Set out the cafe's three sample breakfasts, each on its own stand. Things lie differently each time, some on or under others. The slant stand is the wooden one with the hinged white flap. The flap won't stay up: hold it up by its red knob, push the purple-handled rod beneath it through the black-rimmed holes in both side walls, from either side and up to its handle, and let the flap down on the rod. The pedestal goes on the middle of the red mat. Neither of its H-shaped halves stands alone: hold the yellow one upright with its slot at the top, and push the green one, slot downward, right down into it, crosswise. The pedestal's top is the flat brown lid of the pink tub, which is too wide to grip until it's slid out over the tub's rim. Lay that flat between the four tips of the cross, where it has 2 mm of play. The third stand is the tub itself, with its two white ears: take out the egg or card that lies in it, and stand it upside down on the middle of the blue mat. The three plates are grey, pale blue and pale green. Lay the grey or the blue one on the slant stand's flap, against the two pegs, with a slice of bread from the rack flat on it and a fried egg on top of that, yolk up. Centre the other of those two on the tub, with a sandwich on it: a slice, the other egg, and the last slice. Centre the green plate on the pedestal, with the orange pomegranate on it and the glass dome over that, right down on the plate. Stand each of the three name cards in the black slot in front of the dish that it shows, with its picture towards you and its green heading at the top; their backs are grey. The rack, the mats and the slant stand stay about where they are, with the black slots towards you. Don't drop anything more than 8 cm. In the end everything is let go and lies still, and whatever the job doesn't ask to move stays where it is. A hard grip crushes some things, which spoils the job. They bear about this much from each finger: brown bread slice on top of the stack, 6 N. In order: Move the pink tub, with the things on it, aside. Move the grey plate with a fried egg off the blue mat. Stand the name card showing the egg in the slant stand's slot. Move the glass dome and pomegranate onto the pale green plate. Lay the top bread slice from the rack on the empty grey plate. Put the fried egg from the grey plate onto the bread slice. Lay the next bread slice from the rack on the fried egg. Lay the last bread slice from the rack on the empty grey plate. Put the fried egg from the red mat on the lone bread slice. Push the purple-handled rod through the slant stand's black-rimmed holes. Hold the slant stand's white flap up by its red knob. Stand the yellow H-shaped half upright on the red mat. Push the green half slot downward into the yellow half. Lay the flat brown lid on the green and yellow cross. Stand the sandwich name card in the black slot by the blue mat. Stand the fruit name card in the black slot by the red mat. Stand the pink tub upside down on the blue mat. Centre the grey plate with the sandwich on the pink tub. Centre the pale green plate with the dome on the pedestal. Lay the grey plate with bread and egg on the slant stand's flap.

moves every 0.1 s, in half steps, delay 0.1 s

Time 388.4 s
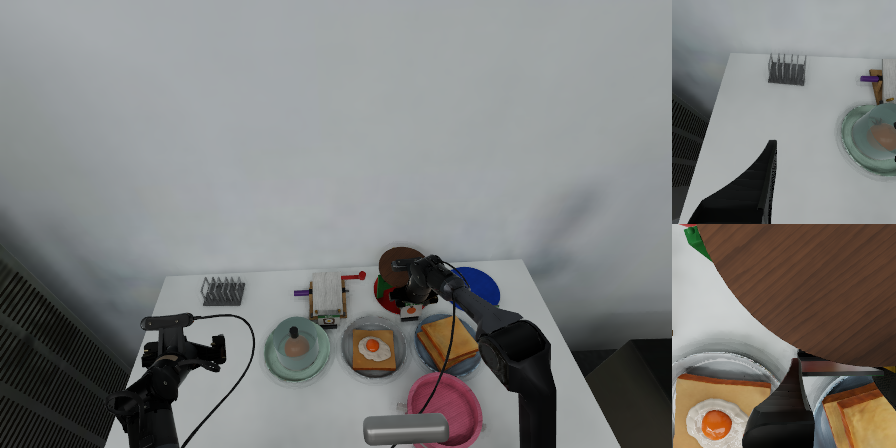C546 R550723388500598521599498512061 L424676337491568572599502511098

L499504502
hold
hold
hold
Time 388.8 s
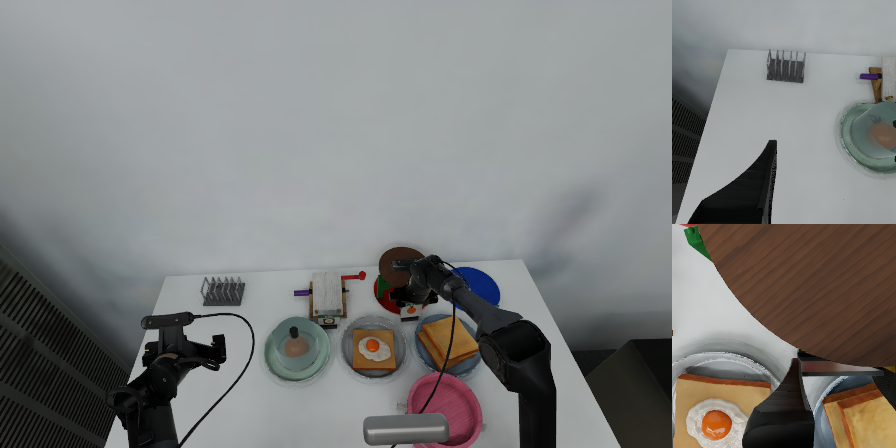C546 R550723388500598521599498512061 L424677337492570571599501511098

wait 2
R500502500
R500506500502502501490
R500508500
R499508502
R500506503
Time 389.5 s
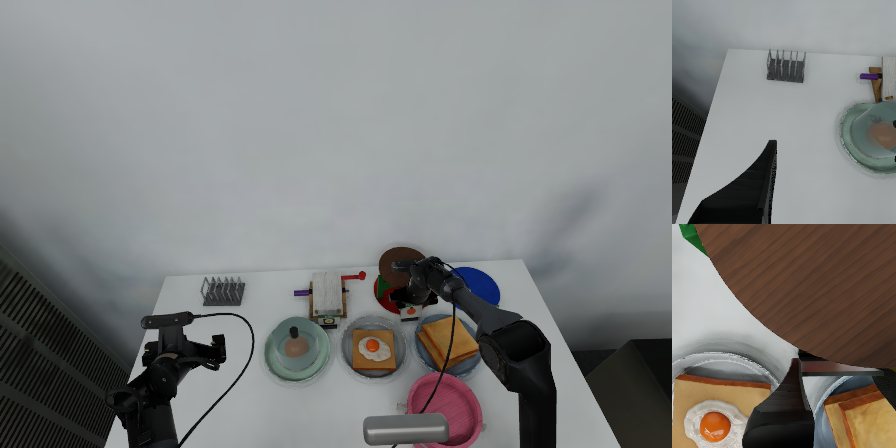C546 R550724388499598522599498512061 L424677337492570571599501511098

R500508503
R500510500
R500512500
R502512501500504500490
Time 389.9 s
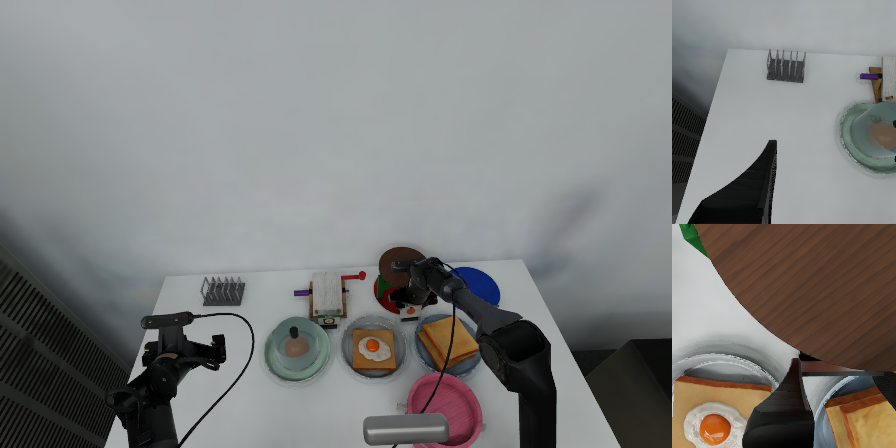C546 R550725389499597522599498512061 L424677337492570571599501511098

R500510503501504498490
R500510503503502500490
R499508504
R499508504503502500490
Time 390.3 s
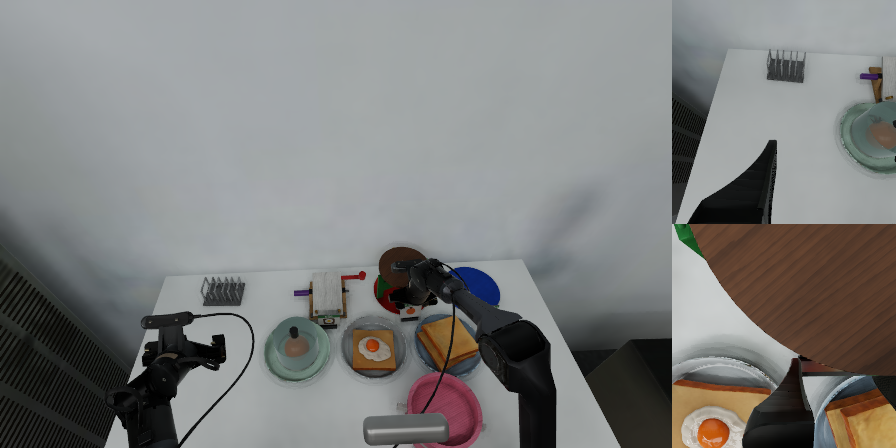C546 R550725389499597524599498511061 L424677337492570571599501511098

R500508503
R501508498512502501490
R501508493520502503490
R500508490528502504490
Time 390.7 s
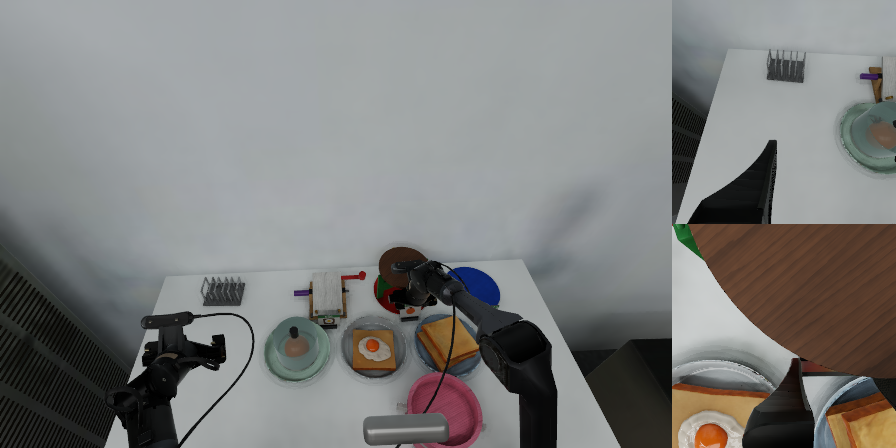C546 R550726389499596528599498511061 L424677337492570571599501511098

R497504490530502503490
R499506494520502503490
R498510499510502503490
R499506502
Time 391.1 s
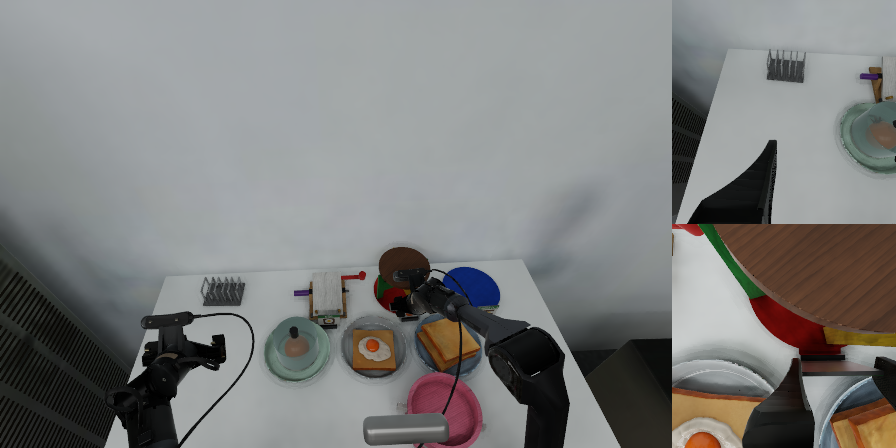C546 R550727387498591541599497511061 L424677337492570571599501511098

hold
hold
hold
R500502500500502500514
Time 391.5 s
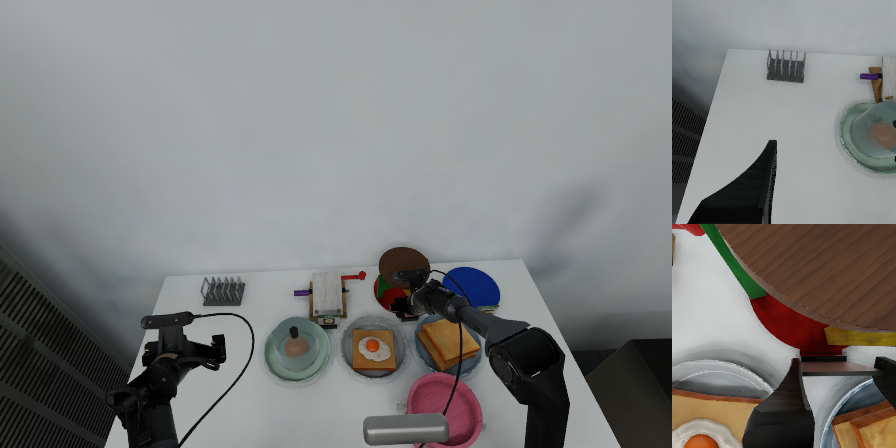C546 R550727388498591542599498511061 L424677337492570571599501511098

R500502500500500500510
R500502500500500500508
hold
hold
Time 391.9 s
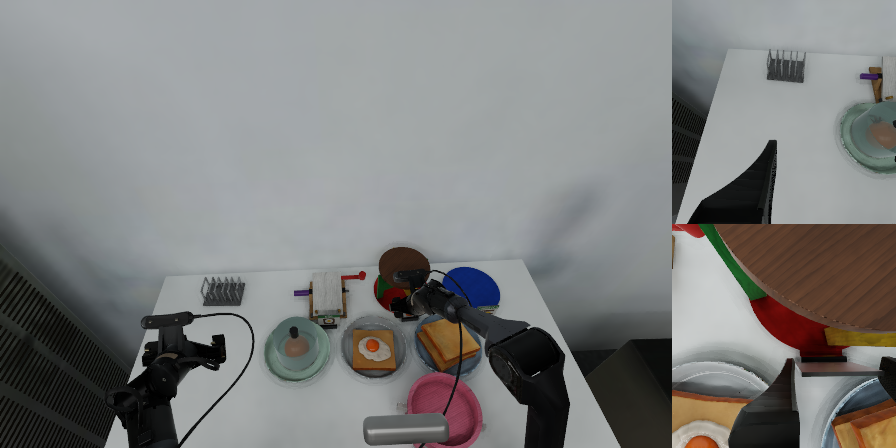C546 R550727388498591542599498510070 L424677337492570571599501511098

hold
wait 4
R501488493 L531500499500510500487
R503474487 L561498500500520500487
R502464481 L582498498498526499493
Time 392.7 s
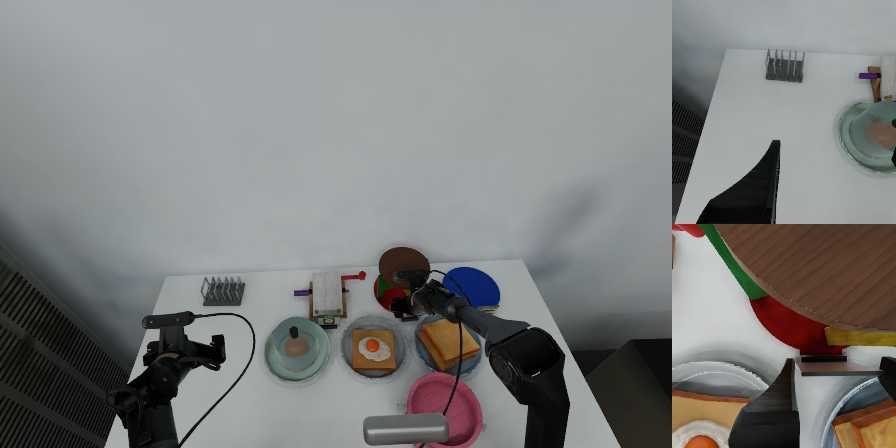C546 R550727387498591542599498510070 L426677338494570571600501508089

R506450477500502500505 L591502495498528499484
R509446472500502500505 L593504491501528498484
R513444470 L589506491503528500491
R529442467502504501507 L587510492503528500491
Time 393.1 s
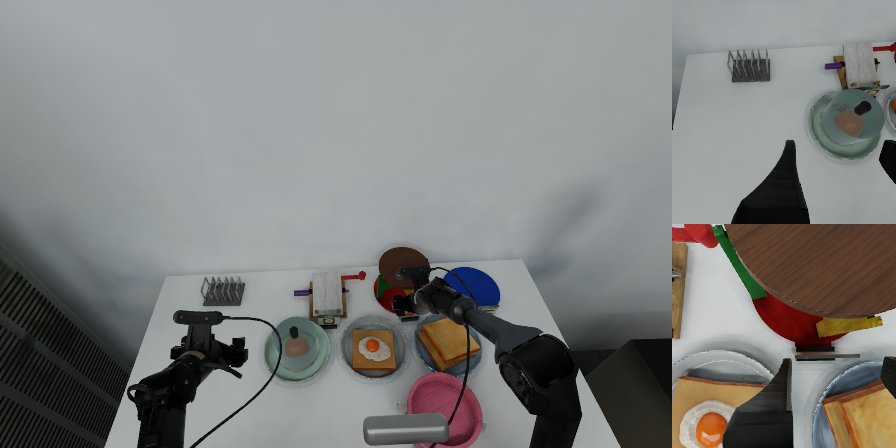C546 R551719385498590543599497510075 L440678338506572569600500492071

R542442462504504501507 L586510494504528501492
R552442462507506501500 L583510494506526499500
R560444463507506501500 L585510495506526499500
R564444461510506500500 L586512496504526498500
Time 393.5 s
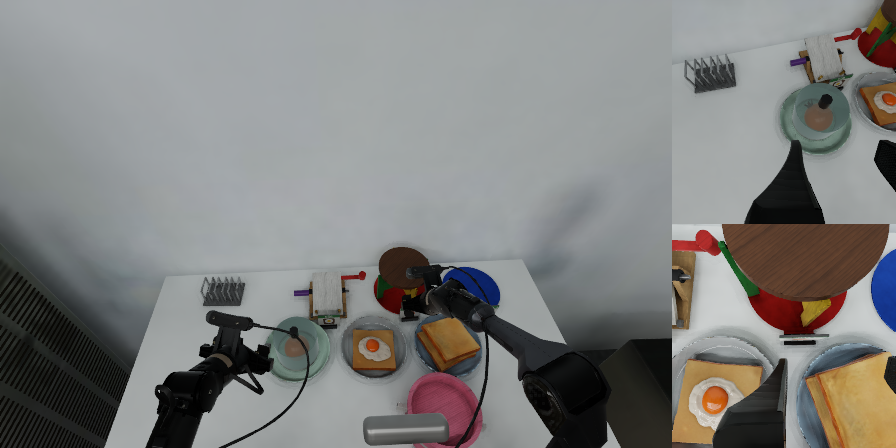C546 R557710379498588547600498508081 L455680337518571568597499475063

R564448461508506499500 L584512497503526500500
R564448461510506500511 L584516497503526500492
R564450461510506500511 L586520496501528498492
R562450460510506500505 L586520496501526498500
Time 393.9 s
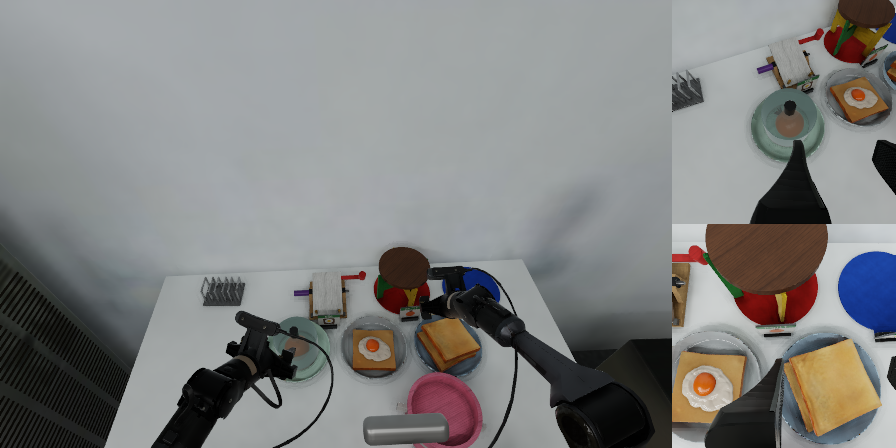C546 R566701373499585552600498505089 L469681336528570565592499461058

R562452457510508500500 L588520498503528500492
R563454455509508502500 L588520498503528500492
R562456457507508501500 L588518498503528500495
R562456457507506501508 L589516496503528500491
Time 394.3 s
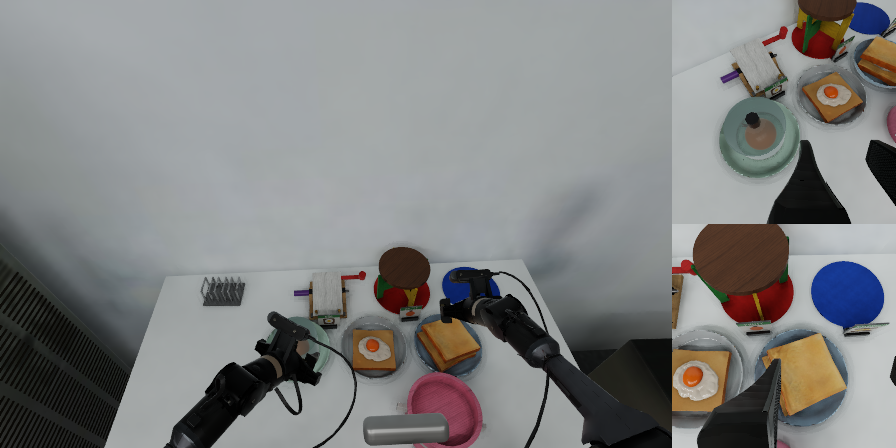C546 R576692366501581558600497502091 L483686335538571559585499447048

R563456455509506502508 L591512497504528498492
R563458455510506500500 L590508499505528497500
R561460454510506500500 L592510499505528497494
R563462452509506502500 L594510497505530497494
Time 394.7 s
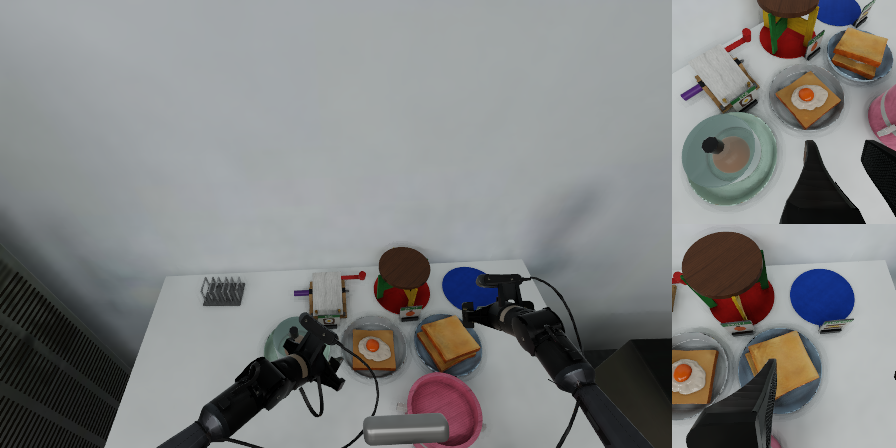C546 R587685359503577563600497498099 L497690335545572553576500435039

R561464454509504502500 L592510496504530495500
R560470453510504503500 L592510496504530495500
R561474451512504501500 L595510495504530495500
R558478452512504501500 L593512494505528497500
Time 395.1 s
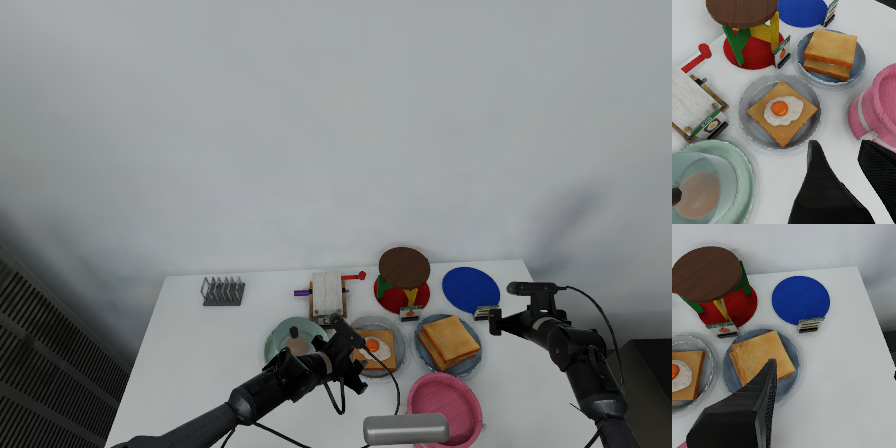C546 R598679352506573568600498494099 L511693335553572545565499424035

R535486469507500501500 L591512495505528497500
R511492486 L591514495504528498500
R498496496 L591512495502528497500
R497498498 L591514495504528495500
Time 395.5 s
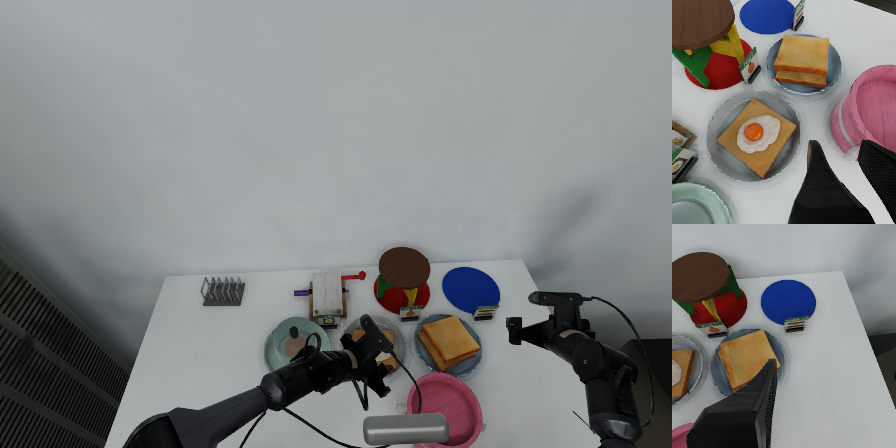C546 R604677347507571570600497493099 L526697334560572536552499415035

L589516493504528495500
L583516494504526495500
L559508496502518497500
L549506495502514497500
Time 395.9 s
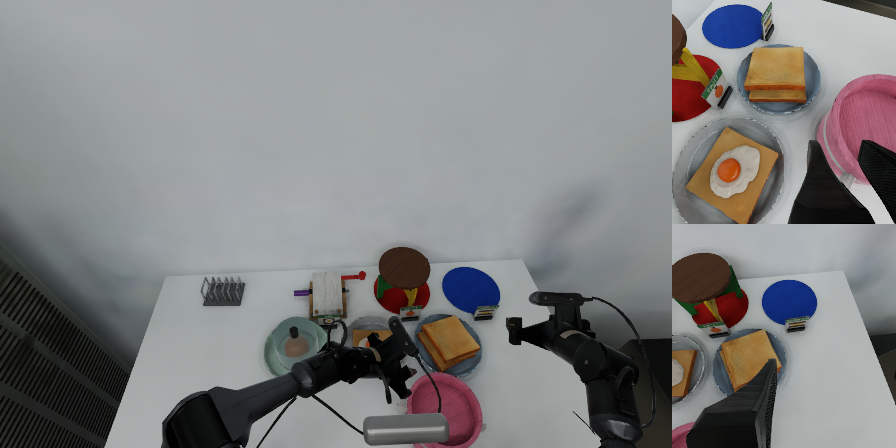C546 R604677347506571571600498493099 L539701334565571527539499408035

L543508493501512498500
L541510489501514498500
L535510487500512500500
L529508489500512500500
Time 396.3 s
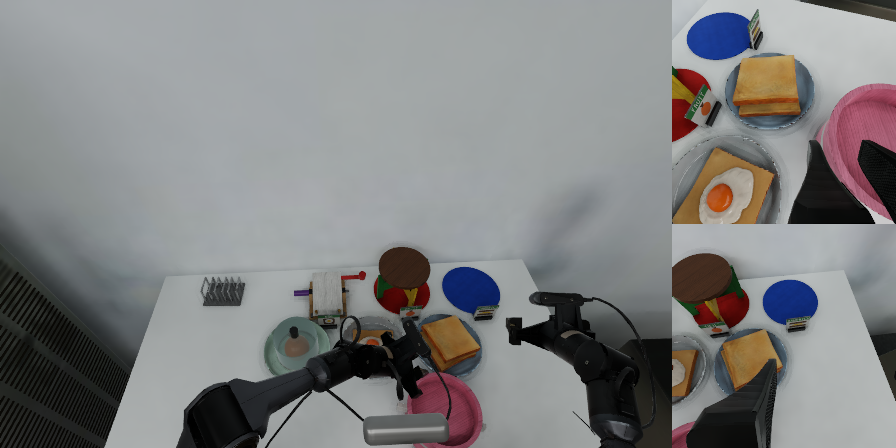C546 R604677347506571571600499493099 L546703334567571524534500406035

L526504490500510500500
L523504490501508498500
L521502489501508498500
L521502489501508498500
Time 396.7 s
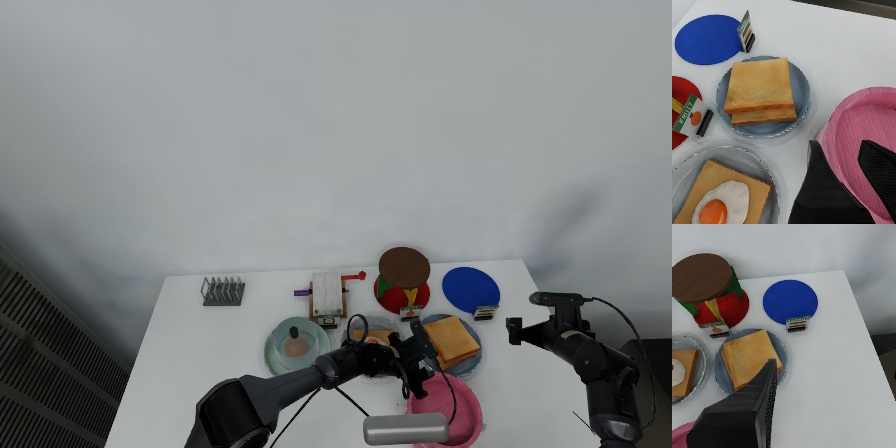C546 R604677347506571571600499493099 L549705334567571521530500405035

L520500490501508498500
L515498491
L509498489
L506496489
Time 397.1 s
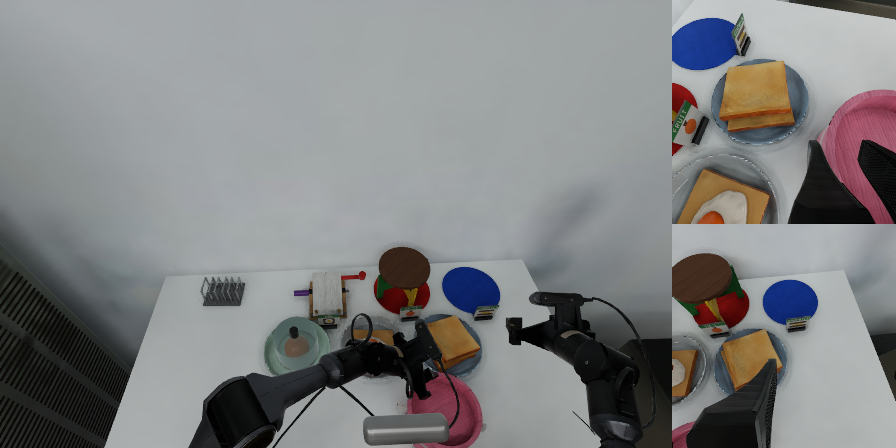C546 R604677347506571571600499493099 L551706334568570520528500404035

L506496489
L503496490
L504496488
L505496491
L502496494
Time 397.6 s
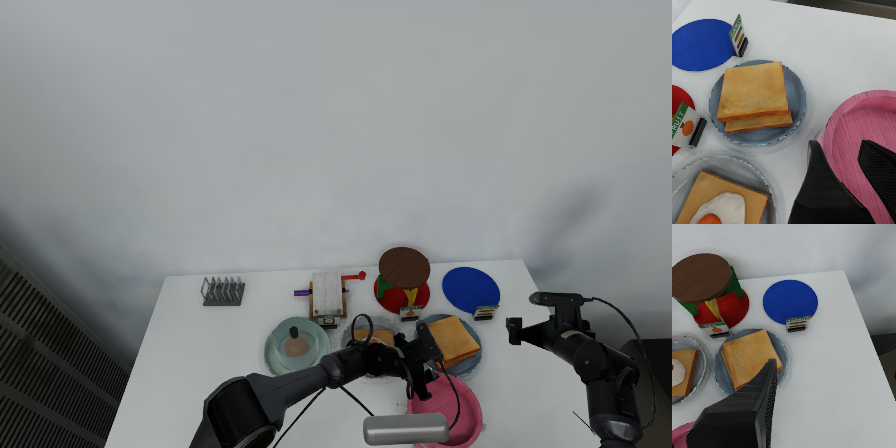C546 R604677347506571571600499493099 L552706334568570519527500404035

hold
hold
hold
L503520505
L508542509
